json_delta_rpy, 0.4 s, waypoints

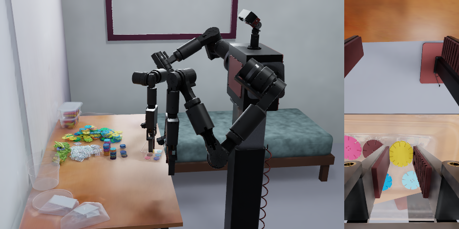R 432 2 27, 2 -1 -100, -27 -96 0, 28. L 383 458 146, 4 -1 -100, 0 -100 1, 86. Camera 514 1776 855, -10 -93 -34, -99 11 0

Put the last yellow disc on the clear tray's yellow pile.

{"right": {"position": {"x": 0.5, "y": 0.2, "z": -0.6}, "rotation": {"roll": 0.1, "pitch": 0.0, "yaw": 0.1}, "grip": 0.45}, "left": {"position": {"x": 0.0, "y": 0.1, "z": -0.2}, "rotation": {"roll": 0.0, "pitch": 0.1, "yaw": 0.0}}}
